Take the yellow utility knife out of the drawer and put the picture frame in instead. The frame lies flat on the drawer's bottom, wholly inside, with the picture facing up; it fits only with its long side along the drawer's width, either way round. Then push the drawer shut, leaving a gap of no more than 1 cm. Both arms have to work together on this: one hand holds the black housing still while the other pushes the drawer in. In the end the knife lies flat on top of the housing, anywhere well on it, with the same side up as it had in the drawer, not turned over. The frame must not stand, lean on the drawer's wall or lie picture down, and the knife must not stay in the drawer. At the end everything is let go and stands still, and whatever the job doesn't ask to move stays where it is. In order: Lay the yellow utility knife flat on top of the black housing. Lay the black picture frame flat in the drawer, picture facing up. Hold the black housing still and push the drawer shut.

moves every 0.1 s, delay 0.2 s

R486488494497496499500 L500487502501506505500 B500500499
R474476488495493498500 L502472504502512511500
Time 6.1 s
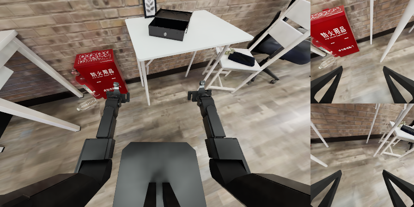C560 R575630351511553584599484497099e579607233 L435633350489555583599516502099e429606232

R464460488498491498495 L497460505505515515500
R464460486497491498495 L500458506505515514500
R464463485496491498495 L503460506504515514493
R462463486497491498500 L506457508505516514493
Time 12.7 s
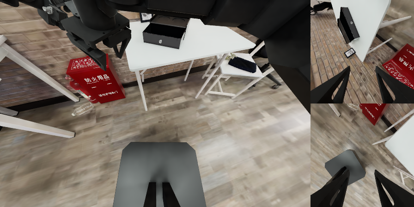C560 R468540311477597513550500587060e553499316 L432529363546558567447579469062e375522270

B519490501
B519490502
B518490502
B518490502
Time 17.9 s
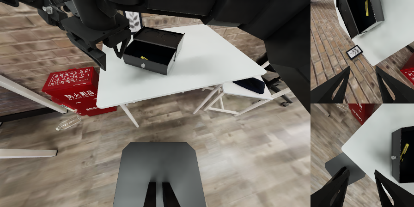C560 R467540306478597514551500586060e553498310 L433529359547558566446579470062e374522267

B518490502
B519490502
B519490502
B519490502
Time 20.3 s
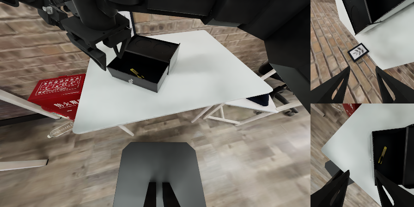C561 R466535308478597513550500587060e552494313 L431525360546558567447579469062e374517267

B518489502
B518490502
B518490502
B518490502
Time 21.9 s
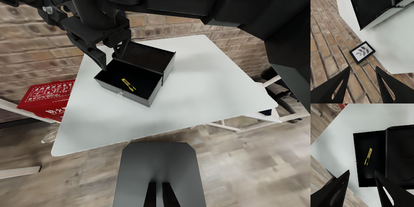C560 R465542306478597513550500587060e551501311 L430532359546558567447579469062e373525265

B518490502
B518490502
B519490502
B519490502
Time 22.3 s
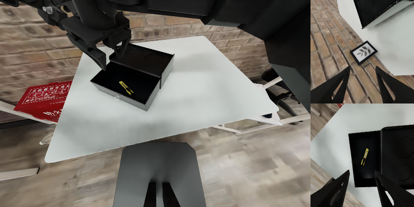C560 R470540308478597513551500586060e556499312 L435530361547558567446579469062e378522268

B519490502
B514492501
B509494501
B505496500
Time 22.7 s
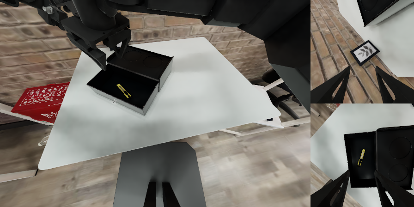C560 R468539309478597513550500587060e554498314 L433529362546558567447579469062e375521268

hold
hold
hold
R499504499499503498500 L499503504505505504500
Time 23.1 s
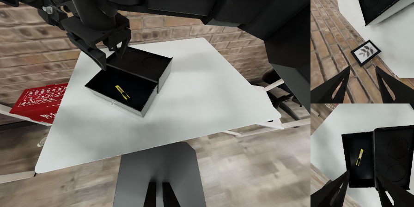C560 R469539307478597513550500587060e554498313 L433528360546558567447579469062e376521267

R499509499497506496500 L497507509509510509500
R497512497496506494492 L492515509508510511500
R494513496496506494492e482481494 L490515510508510510500
R492513494497506495492e481478493 L491514511509510510494
R495508501500506494500 L490516512509510510494
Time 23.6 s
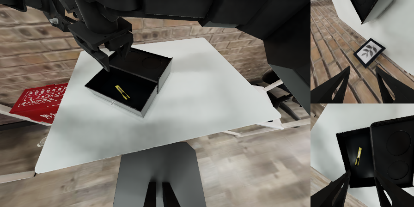C560 R469544306484598507558504581052e552496312 L434530364551553567433574493062e376520266

R494512498497506495493 L490516511508510510494
R494516496496507494495 L489515512508509510500
R494518494495506494493e480490494 L490514512509510510500
R494519494495506494500e480488494 L492515513509510510500
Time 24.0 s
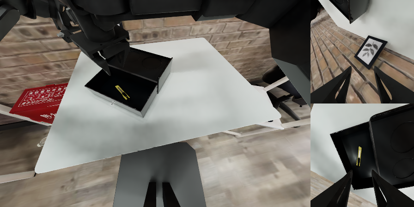C560 R469547307491599508567500575043e546492310 L432534369555551567423562517053e376521266

R496515502500506494495 L492516513508510510500
R494516500499505497500 L496515514508511509500
R495521497498504497500 L495514515509511509494
R495525495497503497500e486506499 L494516515509510510494
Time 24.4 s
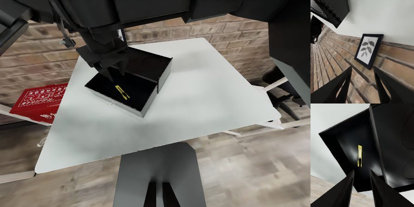C560 R468553307498600504573499568037e541490309 L430538373559549564420545539053e377523268

R496528494496501498500e487507500 L493517515508510510495
R497524497 L494516515508510509500
R497516497 L494511512505504505500
R497515495 L494508510502500502500
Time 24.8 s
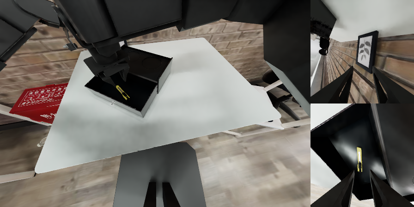C560 R468560307499600503575499566037e539492309 L429543377563549560424526559045e380524273

R496512496 L497508507502501502500
R496512495 L499509508501502501500
R496512495 L501510506
R496511495 L499510507500500502500
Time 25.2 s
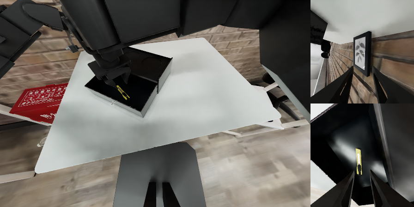C560 R468563307500600502575499566037e538494310 L427546380564548561424522562045e382525276

R496510495 L499509505501501502500
R496511495 L501509505
R496511495 L501509505500501502500
R496509495 L501508503
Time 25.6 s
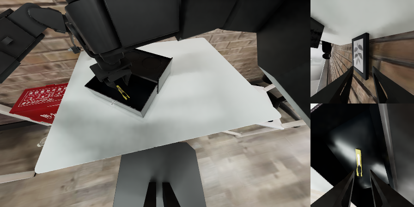C560 R468565306500600501575499566037e538495310 L427548382563548561425521562045e383526278

R496506496 L501504501
R496506496 L502502500
R496506496 L502502500
R497504497 L502502500
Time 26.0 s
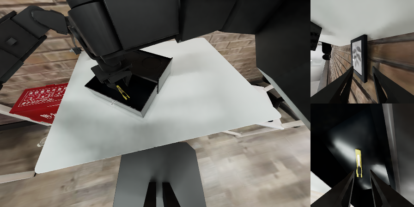C560 R468566306500600501575500566037e538496310 L426550383563549560425520563045e384526279

R498502499 L502502500
L502502500
L502501500
L502501500
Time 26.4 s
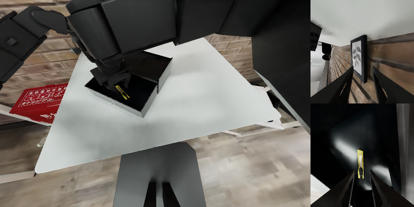C560 R467567305500600500575500566037e537497310 L427550383563549560425519563045e384526279

hold
hold
hold
hold
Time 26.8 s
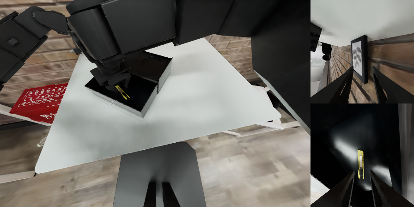C560 R467567305500600500575500566037e537497310 L427550383563549560425519563045e385526279

hold
R499503500 L509504508500501499500
R499503500e498506501 L509504508e508502510
R497506499500499499500 L515508514
R498509498 L512509515
R499510499 L513511517
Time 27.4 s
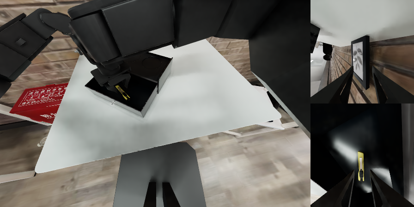C560 R466569306500600501575499567037e536499310 L431552385564549559426520564045e388527283

R501509500 L512507514
R500507500 L507505512
R500504500 L500500507
R500504500 L497497504
